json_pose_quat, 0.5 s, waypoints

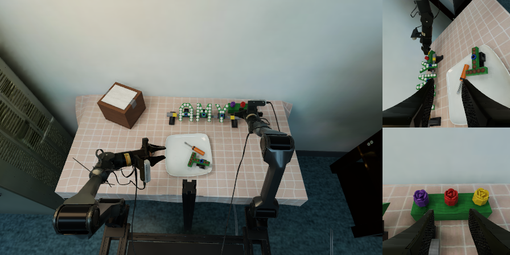R 534 -302 97, 87 0 -50, 0 -100 0, 43. L 205 109 208, 38 -87 -32, -64 0 -77, 34. Camera -190 -1 1019, 54 -1 -84, 1 -100 2
{"right": {"position": [0.534, -0.302, 0.097], "rotation": [0.000, 0.866, 0.003, 0.500], "gripper": 0.043}, "left": {"position": [0.205, 0.109, 0.208], "rotation": [0.059, 0.402, -0.706, 0.580], "gripper": 0.034}}

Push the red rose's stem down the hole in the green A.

{"right": {"position": [0.593, -0.303, 0.067], "rotation": [-0.004, 0.859, 0.015, 0.511], "gripper": 0.044}, "left": {"rotation": [0.060, 0.403, -0.705, 0.580], "gripper": 0.035}}
